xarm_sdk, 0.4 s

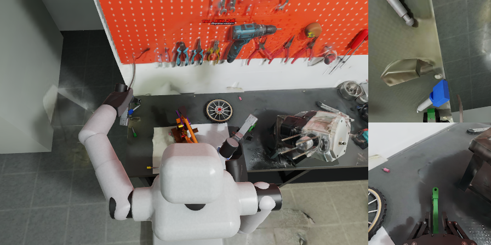R 396 -332 72, 57 -58 -57, -72 -70 -1, 22. L 643 288 16, 41 -8 -91, 20 98 0, 13. Camera -117 42 1152, 47 -3 -88, -5 -100 1
right.set_servo_cartesian([395.7, -332.0, 72.0, -179.3, -54.9, -46.4])
right.set_gripper_position(264)
left.set_servo_cartesian([642.8, 287.5, 15.9, 179.7, 24.8, 168.3])
left.set_gripper_position(160)

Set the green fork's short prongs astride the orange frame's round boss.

right.set_servo_cartesian([395.6, -332.0, 71.8, -179.5, -54.9, -46.1])
right.set_gripper_position(258)
left.set_servo_cartesian([635.9, 270.2, 44.2, 179.2, 25.0, 177.3])
left.set_gripper_position(0)
